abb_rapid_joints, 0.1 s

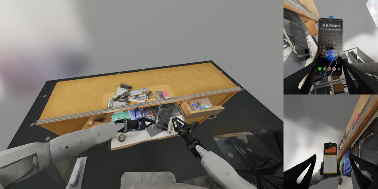R joints 21 -40 22 109 -102 4 33, 436 -153 137, 80 54 27, 36 -6 -93, 89. L joints 36 52 -79 -101 108 15 37, 420 -8 130, 10 -99 4, -34 1 94, 71. Torso joints -343. Base. Camera 160 59 727, 63 0 -77, 0 -100 0
T_ROB_R: MoveAbsJ [21.5,-40.3,22.1,109.1,-102.5,4.2,33.5], vmax, fine, tool0;
T_ROB_R: g_MoveTo 88.6;
T_ROB_L: MoveAbsJ [35.6,52.0,-79.4,-101.2,107.9,15.5,36.8], vmax, fine, tool0;
T_ROB_L: g_MoveTo 71.0;
Set_torso [-343.1];
Set_base [0.0,0.0,0.0];

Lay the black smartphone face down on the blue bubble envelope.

T_ROB_R: MoveAbsJ [20.9,-38.1,24.2,109.9,-101.9,5.0,31.9], vmax, fine, tool0;
T_ROB_R: g_MoveTo 90.0;
T_ROB_L: MoveAbsJ [35.6,52.0,-79.3,-101.2,108.0,15.5,36.9], vmax, fine, tool0;
T_ROB_L: g_MoveTo 30.4;
